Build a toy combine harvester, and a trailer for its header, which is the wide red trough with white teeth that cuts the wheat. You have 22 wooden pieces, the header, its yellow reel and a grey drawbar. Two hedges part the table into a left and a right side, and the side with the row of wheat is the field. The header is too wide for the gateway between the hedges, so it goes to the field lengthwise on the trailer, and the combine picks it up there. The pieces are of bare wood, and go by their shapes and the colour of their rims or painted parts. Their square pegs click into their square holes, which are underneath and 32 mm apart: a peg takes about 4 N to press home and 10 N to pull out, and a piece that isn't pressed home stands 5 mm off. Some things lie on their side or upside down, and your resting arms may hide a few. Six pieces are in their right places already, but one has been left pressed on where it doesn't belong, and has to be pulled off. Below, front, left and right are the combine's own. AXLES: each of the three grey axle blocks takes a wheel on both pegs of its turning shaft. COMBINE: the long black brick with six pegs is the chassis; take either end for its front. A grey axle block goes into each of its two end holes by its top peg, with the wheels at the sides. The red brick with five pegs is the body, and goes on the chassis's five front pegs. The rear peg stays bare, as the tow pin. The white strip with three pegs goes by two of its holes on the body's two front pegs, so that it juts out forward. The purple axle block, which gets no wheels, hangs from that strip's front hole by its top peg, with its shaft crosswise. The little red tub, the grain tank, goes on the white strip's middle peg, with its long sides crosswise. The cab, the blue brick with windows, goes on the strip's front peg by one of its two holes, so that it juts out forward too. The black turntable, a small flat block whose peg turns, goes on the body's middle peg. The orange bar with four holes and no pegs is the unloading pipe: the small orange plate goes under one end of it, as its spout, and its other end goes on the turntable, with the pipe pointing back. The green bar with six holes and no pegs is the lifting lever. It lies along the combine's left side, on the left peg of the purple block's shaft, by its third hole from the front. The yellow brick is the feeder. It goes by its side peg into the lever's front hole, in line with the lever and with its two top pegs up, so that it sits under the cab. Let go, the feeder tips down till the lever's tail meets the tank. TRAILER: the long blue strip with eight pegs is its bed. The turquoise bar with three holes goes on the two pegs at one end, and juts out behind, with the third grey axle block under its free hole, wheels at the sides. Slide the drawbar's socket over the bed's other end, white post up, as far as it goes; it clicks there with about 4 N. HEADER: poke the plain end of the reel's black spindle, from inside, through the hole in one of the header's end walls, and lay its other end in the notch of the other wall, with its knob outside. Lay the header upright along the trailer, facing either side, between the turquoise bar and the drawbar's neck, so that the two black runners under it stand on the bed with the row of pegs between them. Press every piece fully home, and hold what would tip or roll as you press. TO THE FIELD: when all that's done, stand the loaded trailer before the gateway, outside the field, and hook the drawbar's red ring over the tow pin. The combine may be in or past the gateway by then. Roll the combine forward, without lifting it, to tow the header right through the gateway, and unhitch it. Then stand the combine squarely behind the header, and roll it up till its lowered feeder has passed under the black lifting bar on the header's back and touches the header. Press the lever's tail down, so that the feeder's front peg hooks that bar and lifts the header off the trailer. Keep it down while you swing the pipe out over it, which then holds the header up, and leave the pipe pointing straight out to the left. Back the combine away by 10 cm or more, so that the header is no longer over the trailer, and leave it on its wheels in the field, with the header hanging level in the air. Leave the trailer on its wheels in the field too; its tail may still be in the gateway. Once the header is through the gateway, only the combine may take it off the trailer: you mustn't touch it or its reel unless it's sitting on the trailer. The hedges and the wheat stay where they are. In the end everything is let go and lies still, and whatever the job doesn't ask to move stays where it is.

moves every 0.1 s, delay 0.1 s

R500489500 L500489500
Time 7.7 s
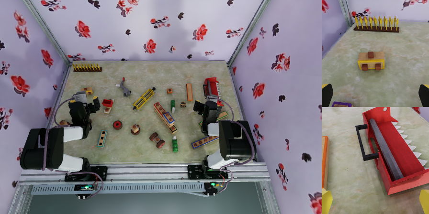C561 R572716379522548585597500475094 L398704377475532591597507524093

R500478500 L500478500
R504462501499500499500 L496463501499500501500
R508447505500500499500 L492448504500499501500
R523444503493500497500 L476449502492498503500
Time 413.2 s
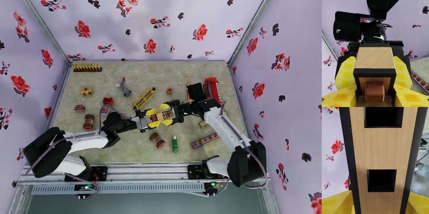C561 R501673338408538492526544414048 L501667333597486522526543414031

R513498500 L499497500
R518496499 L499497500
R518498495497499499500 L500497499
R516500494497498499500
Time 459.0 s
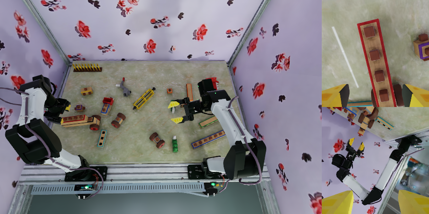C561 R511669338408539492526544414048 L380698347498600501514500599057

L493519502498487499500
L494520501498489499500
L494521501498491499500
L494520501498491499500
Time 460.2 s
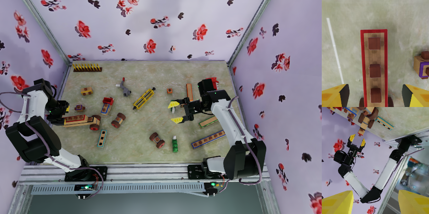C561 R511669338408539492526544414048 L378703348498600502500498600057

L497511499497498499500
L497511498496498499500
L497510499497498499500
L498510499497498498500
L498510499497498498500
L498510498497498498500
L497510498496498499500
L495519499496498499500
L494527499497498499500
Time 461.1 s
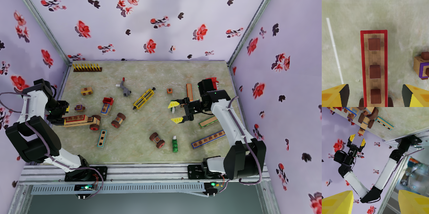C561 R511669338408539492526544414048 L378703348497600502500498600057

L493533500497498498500
L493533500497498498500
L492528503
L494522502
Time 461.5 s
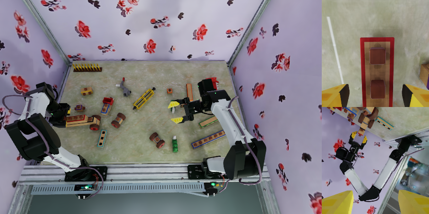C561 R511669338408539492526544414048 L377710347498600501498499600057

L495520501
L495519500
L496521499
L496521499497499499500
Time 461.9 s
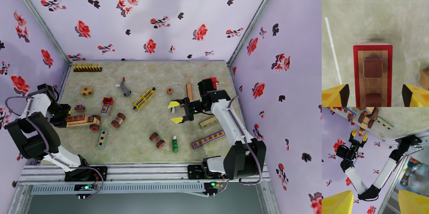C561 R511669338408539492526544414048 L376713348498600502498498600057

L497520498497499499500
L497520498497499499500
L497517498497499499500
L497515498497499499500
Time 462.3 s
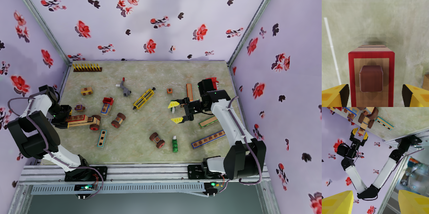C561 R511669338408539492526544414048 L376716348498600502498498600057

L497512498497499499500
L498512497497499499500
L498512496496499498500
L498512496496499498500
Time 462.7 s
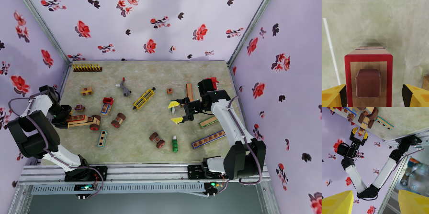C561 R511669338408539492526544414048 L376716349498600503498497600057

L498511496496499498500
L498511496496499499500
L498511496497499499500
L498511496497499499500
L499511496497499498500
L498510496497499498500
L498510497497499499500
L498510496496499499500
L498510496496499499500
L498510497497499499500
L499510497497499498500
L499510497497499498500
L498510497497499498500
L498510496496499499500
L497513495495499498500
L497516493494499498500
L497519493493499497500
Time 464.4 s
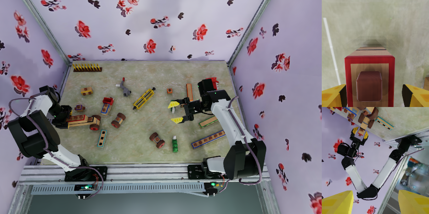C561 R511669338408539492526544414048 L376717349498600502498498600057

L497517493494499498500
L498514494495499498500
L498506497498500499500
L499501499500500500500
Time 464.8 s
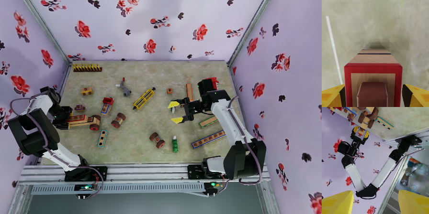C561 R511669338408539492526544414048 L376719348499600500497500600057

hold
L499502499
L499502499
L499502499
L499502499
L499502499
L499502499
L499501499
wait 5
L499501499499500500460
L499501499499500500460
L500501499499500500463
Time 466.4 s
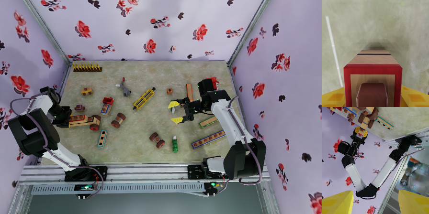C561 R511669338408539492526544414048 L376719348499600500497500600031

L500501500500500500470
L500501500500500500470
L500501500500500500470
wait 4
L500494500
L500487500
L500477499
L500468500
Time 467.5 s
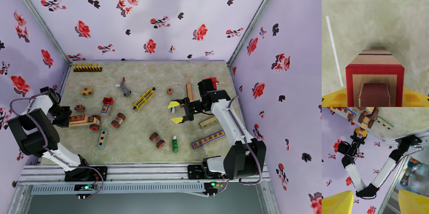C561 R511669338408539492526544414048 L376719348499600500497500600031

L502458502
L504451504500501501490
L518454506499504501490
L531460508498506502490
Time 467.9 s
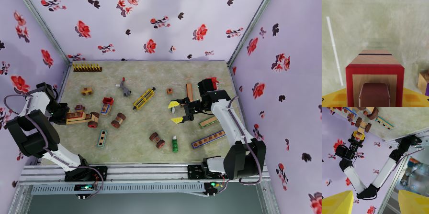C561 R511669338408539492526544414048 L375711350498600500497500600031

L539466508496507502490
L542470508497506503490
L540472507497505505490
L539474506498504505490
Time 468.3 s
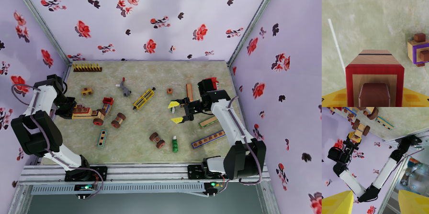C561 R511669338408539492526544414048 L389704355497600498510502599031

L540475505498504506490
L540476504499504506490
L539478503499504506490
L540480500500504506490
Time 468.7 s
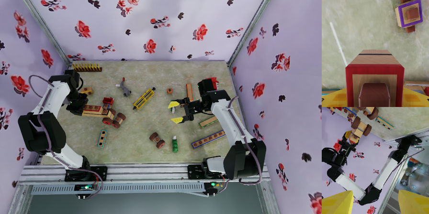C561 R511669338408539492526544414048 L403700357493600498520503598031

L540482499500504507490
L539483498500504507490
L539484496501504507490
L539485495501504507490
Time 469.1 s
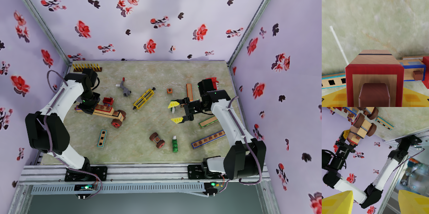C561 R511669338408539492526544414048 L416698358489599500528503596031

L538488493501504507490
L539489492501504507490
L538492491502504507490
L537494490502504507490
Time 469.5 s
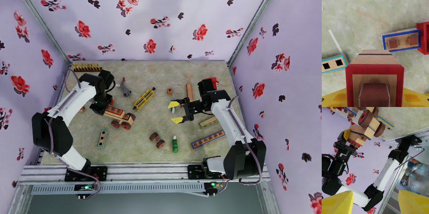C561 R511669338408539492526544414048 L430696356485599503536502593031

L536498489502504507490
L533500489502504506490
L529502490503503506490
L523501492503502505490
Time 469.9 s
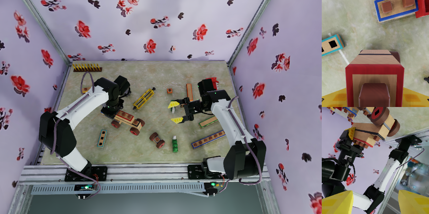C561 R511669338408539492526544414048 L443697351482598506545502590031

L516505496503500505490
L511509498503499505490
L508511500502499504490
L506511499502499504490
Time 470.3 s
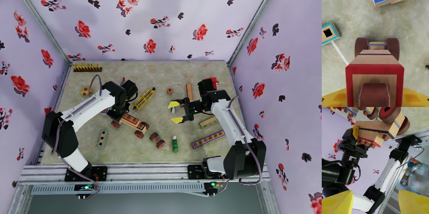C561 R511669338408539492526544414048 L449699349481598509547501588031

L506510499502500504490
L506509499502500504490
L506509499502500504490
L506509500502500503490
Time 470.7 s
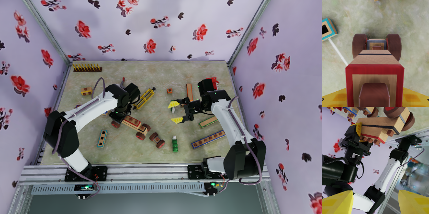C561 R511669338408539492526544414048 L451702348480598509548501588031

L504507500502500503490
L503504501501499503490
L502502501501499503490
L501502501501499504490
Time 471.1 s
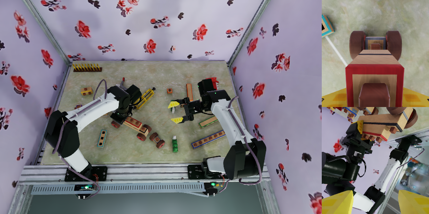C561 R511669338408539492526544414048 L452703348480598510548501588031

L501501501501499503490
L501501501501500503490
L501500500501500503490
L501500500501500503490
L498501503499500504490
L495502505497500505490
L494502506496500505490
L494501507496501505490
